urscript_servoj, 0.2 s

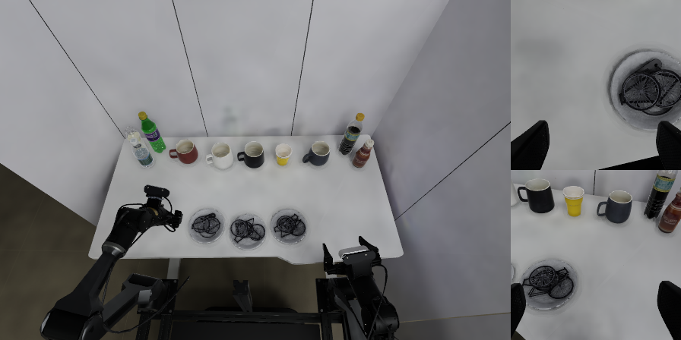R joints 2 -1 -30 2 63 -9, 102 -285 273, 88 12 -47, 17 -98 8, 100. L joints -11 56 -38 1 49 -1, 225 263 190, 42 -10 -90, -21 -98 1, 80. Camera -122 -43 1077, 51 1 -86, 1 -100 -1
servoj([0.0396, -0.0177, -0.5197, 0.0409, 1.1057, -0.1497]) # right
rq_move(0) # right
servoj([-0.1946, 0.9769, -0.6683, 0.0133, 0.8638, -0.0116]) # left
rq_move(51) # left

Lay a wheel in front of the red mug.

servoj([-0.2713, 1.1659, -0.7027, 0.0015, 0.8041, -0.0090]) # left
rq_move(54) # left
